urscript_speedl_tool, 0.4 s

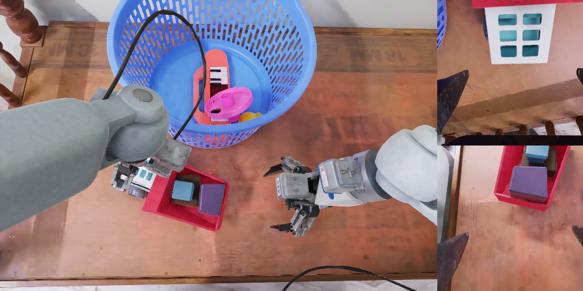R 131 644 126, -51 86 0, -9 -5 99, 101. L -153 684 218, -20 97 13, -35 6 -94, 100. Camera 865, 5 93 36, 100 -5 0

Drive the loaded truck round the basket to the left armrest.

speedl(in_tool([-0.001, 0.000, 0.000, 0.00, 0.00, 0.00]), a=5) # right
rq_move(0) # right
speedl(in_tool([-0.001, 0.001, 0.115, 0.00, 0.00, 0.00]), a=5) # left
rq_move(0) # left
